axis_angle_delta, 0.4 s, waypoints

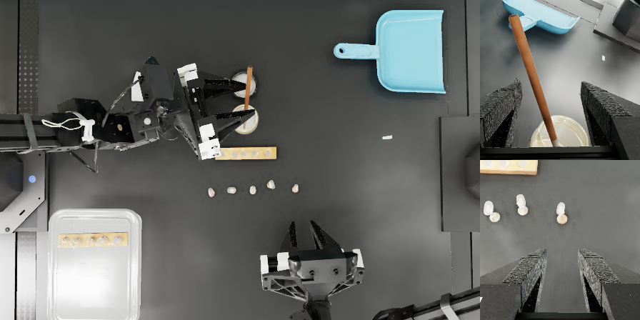R -90 -98 70, 73 4 -68, 6 -100 0, 27. L 121 -2 88, 26 -96 -10, -90 -28 32, 44. Camera 1 -4 778, 3 1 -100, -1 -100 -1

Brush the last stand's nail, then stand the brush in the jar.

right position: 0.0 0.0 0.0; gripper: 2.7
left position: -0.6 2.2 0.3; gripper: 4.4
